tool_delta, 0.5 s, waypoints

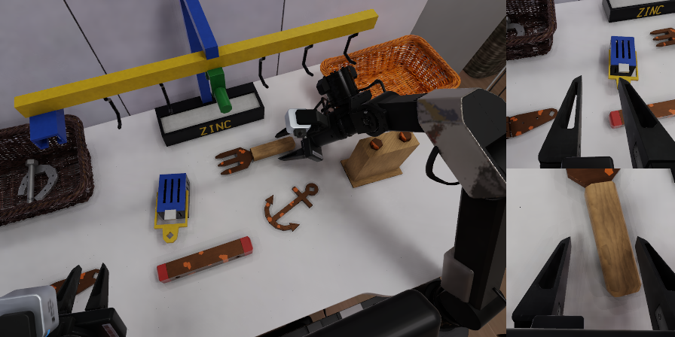R 65 614 370, -76 65 2, -9 -14 99, 52. L -211 427 66, -12 42 90, 99 0 13, 29. Camera 655, 0 89 46, 100 0 0

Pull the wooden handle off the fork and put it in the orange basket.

R484514490511500504501 L500500500500500500499
